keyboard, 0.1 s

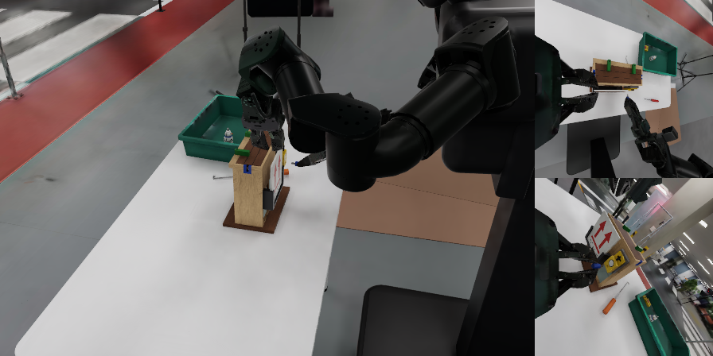R 95 721 1204, -90 43 -5, 20 52 83, 13. L 6 584 1053, 12 86 49, 97 0 -22, 11. Camera 837, 0 54 84, 100 0 0

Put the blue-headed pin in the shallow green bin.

R> r2 w5 x12
